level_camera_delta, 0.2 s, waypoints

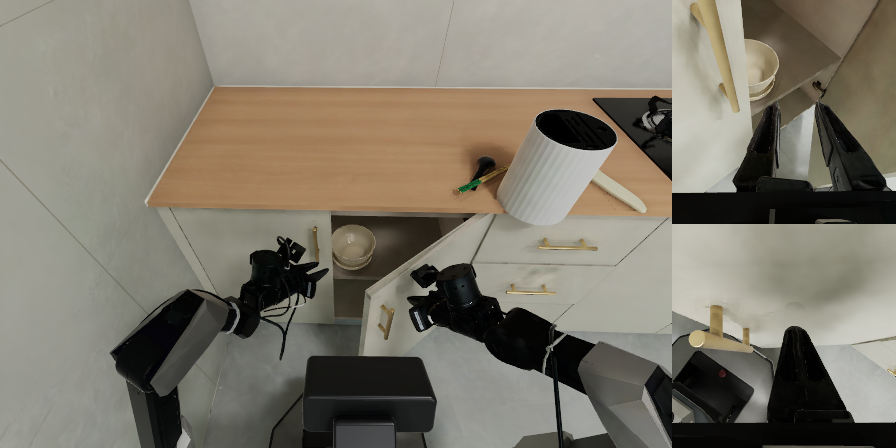R 159 649 354, -41 68 61, 83 0 55, 0. L -49 678 458, 66 38 65, 74 -16 -66, 31. Camera 753, -1 75 66, 100 1 0

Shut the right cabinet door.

R484500519505504503500 L497472494492497487501
